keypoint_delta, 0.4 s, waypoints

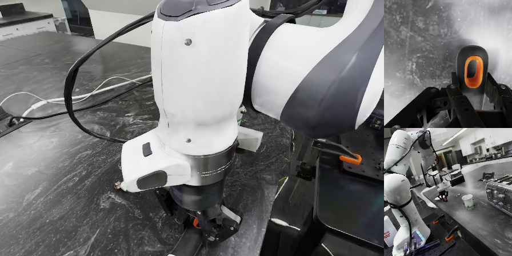R 6 363 198, 0 100 1, 88 0 -48, 37. Camera 385, 0 59 81, 100 0 0

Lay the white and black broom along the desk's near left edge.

R497500499532500483468500518
